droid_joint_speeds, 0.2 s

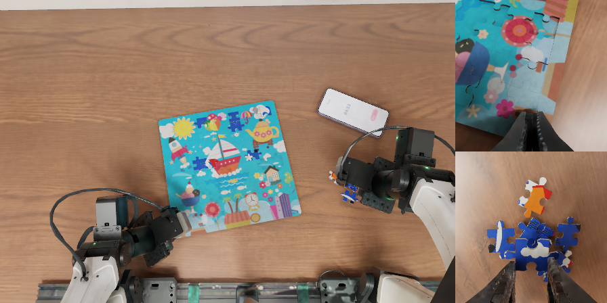R joints -10 78 34 -34 -9 -79, 234 -265 52, 24 11 -96, 91 -36 18, 24. L joints 2 55 4 -21 38 61, 138 157 20, 28 -60 -75, -90 -43 1, 0. Camera 27 30 890, 33 1 -95, 0 -100 -2

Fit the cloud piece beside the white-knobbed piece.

[0.58, -0.06, 0.03, 0.01, 0.16, 0.81, 0.78, 0.00, 0.00, 0.00, 0.00, 0.00, 0.00, 1.00]
